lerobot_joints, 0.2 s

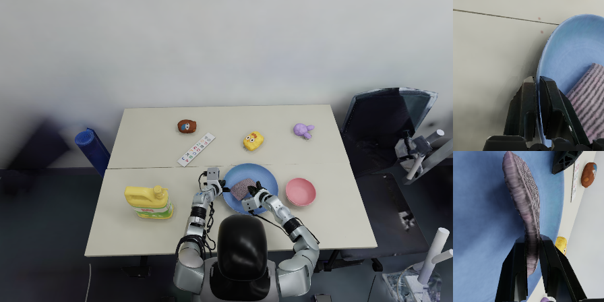R joints -48 -33 41 17 -44 -3 31, 388 -50 56, 63 47 -62, 51 34 79, 10. L joints -54 10 0 40 -33 43 0, 429 69 31, 69 -35 -64, -12 -92 37, 4. Camera -103 40 1098, 55 2 -84, 5 -100 1
{"right_j1.pos": -48.1, "right_j2.pos": -33.5, "right_j3.pos": 40.6, "right_j4.pos": 17.2, "right_j5.pos": -44.0, "right_j6.pos": -2.9, "right_j7.pos": 31.5, "right_grip.pos": 12, "left_j1.pos": -53.9, "left_j2.pos": 9.7, "left_j3.pos": 0.1, "left_j4.pos": 40.0, "left_j5.pos": -33.2, "left_j6.pos": 42.7, "left_j7.pos": 0.3, "left_grip.pos": 5}

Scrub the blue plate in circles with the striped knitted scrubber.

{"right_j1.pos": -50.9, "right_j2.pos": -32.1, "right_j3.pos": 40.7, "right_j4.pos": 22.6, "right_j5.pos": -42.9, "right_j6.pos": -5.9, "right_j7.pos": 30.0, "right_grip.pos": 0, "left_j1.pos": -53.9, "left_j2.pos": 9.7, "left_j3.pos": 0.1, "left_j4.pos": 40.0, "left_j5.pos": -33.2, "left_j6.pos": 42.7, "left_j7.pos": 0.3, "left_grip.pos": 0}
